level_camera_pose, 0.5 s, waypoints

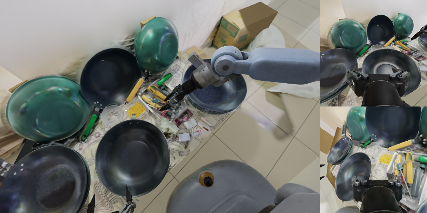R 17 581 275, -68 70 -21, 26 50 83, 80. L -158 561 -44, -22 57 79, 97 2 26, 103. Camera 746, 1 91 42, 100 -1 0
R504645319432570479526550583080 L460640239478557579597502526103

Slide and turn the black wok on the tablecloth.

R482661308434570474525553581080
